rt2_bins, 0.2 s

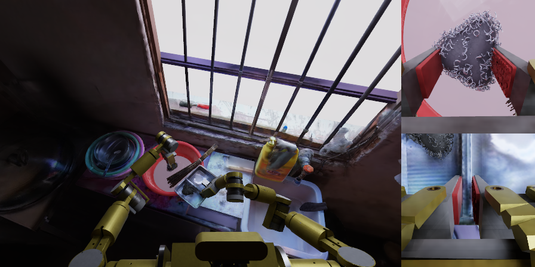R 392 53 340, 19 35 -92, 76 -64 -8, 10. L 625 254 222, 11 -3 -99, -77 -64 -7, 48. Camera -48 68 1396, 62 0 -78, 0 -100 0

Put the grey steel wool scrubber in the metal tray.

0 128 128 128 128 128 128 255 121 122 169 129 131 152 242
